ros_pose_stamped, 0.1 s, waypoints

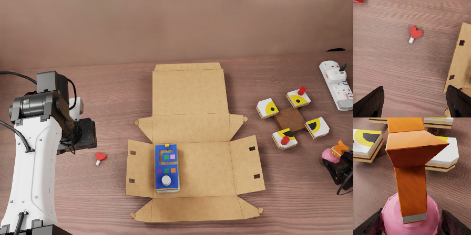R 318 -432 41, 80 39 -45, 43 -90 -1, 51. L 327 298 213, 16 3 -99, 15 -99 0, 60. Camera 10 55 898, 49 -1 -87, -4 -100 -1
right_pose: {position: {x: 0.3177, y: -0.4318, z: 0.0405}, orientation: {x: -0.832, y: -0.185, z: -0.508, w: 0.122}}
right_gripper: {position: 0.0509}
left_pose: {position: {x: 0.3265, y: 0.2979, z: 0.2132}, orientation: {x: -0.994, y: -0.073, z: -0.080, w: 0.008}}
left_gripper: {position: 0.0603}

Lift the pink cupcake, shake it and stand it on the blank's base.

right_pose: {position: {x: 0.3196, y: -0.4346, z: 0.0533}, orientation: {x: -0.833, y: -0.185, z: -0.508, w: 0.119}}
right_gripper: {position: 0.0106}
left_pose: {position: {x: 0.3256, y: 0.2977, z: 0.2128}, orientation: {x: -0.994, y: -0.070, z: -0.083, w: 0.009}}
